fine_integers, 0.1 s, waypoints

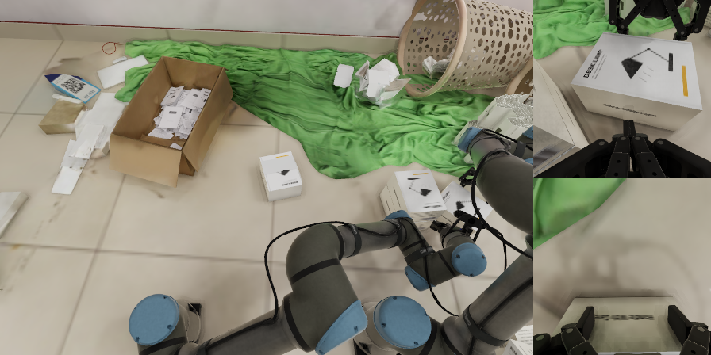R 431 -707 45, -15 15 -98, -71 -70 0, 88. L 317 -587 52, 61 -36 -71, -52 -86 0, 0. Camera -105 25 1048, 53 1 -85, 1 -100 0
43087,-70749,4462,-28064,11787,3043,8756,31734,-58698,5159,26281,-7294,10904,46

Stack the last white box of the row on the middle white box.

42810,-70302,4575,-27972,11959,2943,8720,31771,-58720,5120,26299,-7309,10909,10
